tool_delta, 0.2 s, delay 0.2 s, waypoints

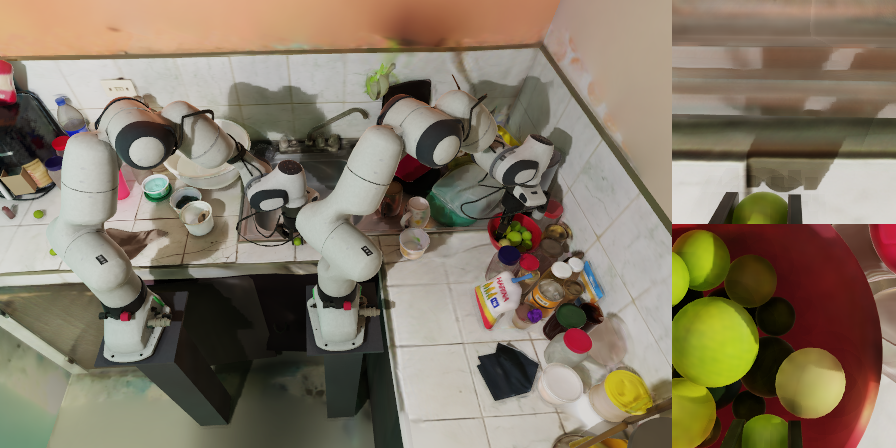R 558 1093 835, -7 98 -19, -49 -20 -85, 24. L -134 1161 845, 1 100 -2, 100 0 6, 28. Camera 1189, 0 78 62, 100 0 0

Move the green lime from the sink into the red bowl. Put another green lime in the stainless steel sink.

R509488519499500505516 L505507506501501501534
